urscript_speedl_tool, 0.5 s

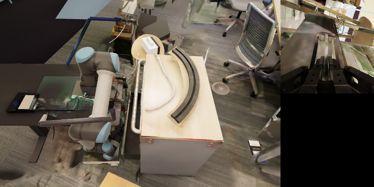R -143 1390 745, 41 -7 91, -20 -98 1, 7. Camera 1631, 0 78 63, 100 0 0

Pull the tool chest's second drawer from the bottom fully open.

speedl(in_tool([0.089, 0.024, -0.026, 0.00, 0.01, 0.01]), a=5)
rq_move(255)
